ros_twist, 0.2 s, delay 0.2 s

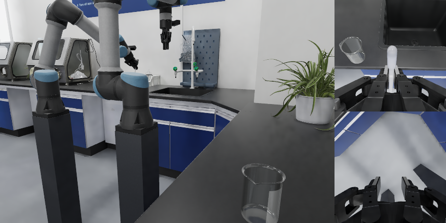R 507 -177 379, 0 0 -100, -65 -76 0, 35. L 710 212 238, 69 -1 -73, 1 -100 2, 7. Camera -795 -883 310, 86 46 -23, 47 -88 -1

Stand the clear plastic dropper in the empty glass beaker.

right_twist: {linear: {x: 0.000, y: 0.000, z: 0.002}, angular: {x: 0.00, y: 0.00, z: 0.00}}
right_gripper: {position: 0.035}
left_twist: {linear: {x: 0.002, y: -0.001, z: 0.000}, angular: {x: 0.00, y: 0.02, z: -0.01}}
left_gripper: {position: 0.000}
